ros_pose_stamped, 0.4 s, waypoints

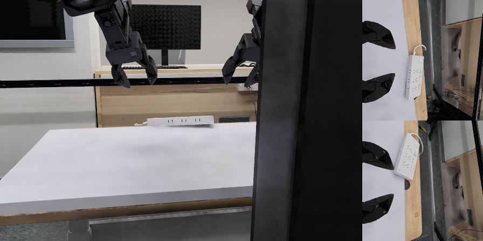R 458 -113 144, 67 14 -73, 6 -99 -13, 56. L 434 171 149, 66 -27 -70, -24 -96 15, 56. Camera -459 200 242, 96 -15 -22, -16 -99 0
right_pose: {position: {x: 0.4578, y: -0.1128, z: 0.1436}, orientation: {x: -0.931, y: -0.003, z: -0.357, w: 0.073}}
right_gripper: {position: 0.0561}
left_pose: {position: {x: 0.4344, y: 0.1712, z: 0.1487}, orientation: {x: 0.918, y: -0.083, z: 0.371, w: 0.113}}
left_gripper: {position: 0.0560}

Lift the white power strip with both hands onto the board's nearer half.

right_pose: {position: {x: 0.5107, y: -0.0678, z: 0.1045}, orientation: {x: -0.956, y: 0.063, z: -0.268, w: 0.106}}
right_gripper: {position: 0.0551}
left_pose: {position: {x: 0.5269, y: 0.1442, z: 0.1060}, orientation: {x: 0.932, y: -0.089, z: 0.292, w: 0.196}}
left_gripper: {position: 0.0549}
